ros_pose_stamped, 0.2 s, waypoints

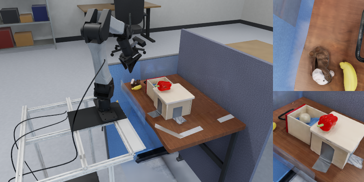R 201 217 119, 41 16 -90, 21 -98 -8, 47. Camera -180 -842 613, 33 81 -49, 92 -38 0
pose: {position: {x: 0.2015, y: 0.2169, z: 0.1190}, orientation: {x: -0.970, y: -0.091, z: -0.217, w: 0.064}}
gripper: {position: 0.0471}

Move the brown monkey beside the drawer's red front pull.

finished: true
